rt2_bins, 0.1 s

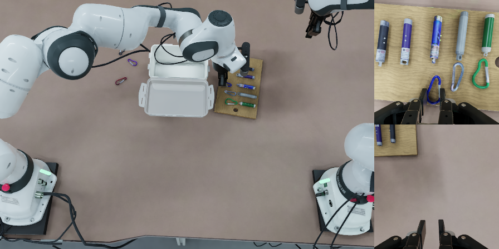R 547 -444 159, 0 0 -100, 98 -17 0, 23. L 405 -139 26, -2 -13 -99, -100 8 1, 23. Camera -271 -11 1123, 41 1 -91, 3 -100 1

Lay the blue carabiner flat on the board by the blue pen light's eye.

0 128 128 128 128 128 128 188 128 128 127 128 128 128 255
